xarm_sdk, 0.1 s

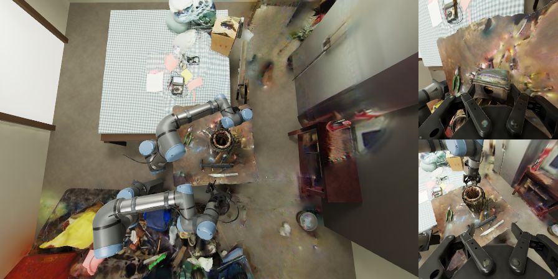R 595 156 423, 9 61 -78, 99 -14 0, 87. L 490 581 161, -35 -11 -93, 89 27 -37, 84. Camera 480 245 1391, -5 14 -99, 94 35 0
right.set_servo_cartesian([595.3, 155.8, 423.5, -180.0, -38.4, 81.7])
right.set_gripper_position(846)
left.set_servo_cartesian([490.1, 580.5, 160.9, -158.4, 0.0, 106.7])
left.set_gripper_position(819)

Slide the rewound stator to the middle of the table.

right.set_servo_cartesian([595.2, 155.8, 423.6, -180.0, -38.5, 81.8])
right.set_gripper_position(850)
left.set_servo_cartesian([484.0, 580.3, 160.8, -157.9, 0.0, 107.9])
left.set_gripper_position(805)
